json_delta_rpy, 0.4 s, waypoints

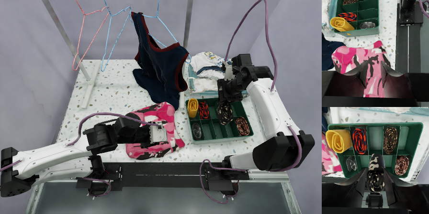R 287 -283 204, 34 3 -94, 10 -99 0, 40. L 111 13 202, 17 -85 -50, -98 -9 -17, 30. Camera -107 12 854, 48 0 -87, 0 -100 0

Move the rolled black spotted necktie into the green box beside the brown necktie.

{"right": {"position": {"x": 55.4, "y": 7.4, "z": -2.2}, "rotation": {"roll": 0.6, "pitch": -6.9, "yaw": 0.0}, "grip": 0.00}, "left": {"grip": 0.34}}
